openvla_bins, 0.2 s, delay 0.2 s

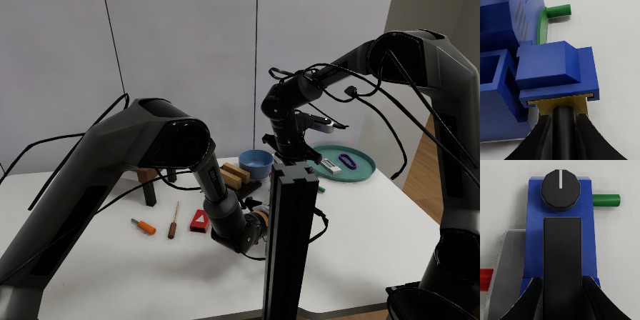R 146 15 757, 29 62 73, 73 35 -59, 20. L 118 134 702, 58 0 82, 73 46 -51, 13. Camera 498, 0 -87 -50

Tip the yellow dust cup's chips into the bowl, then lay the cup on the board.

128 128 128 128 128 128 0 120 132 121 128 128 128 0
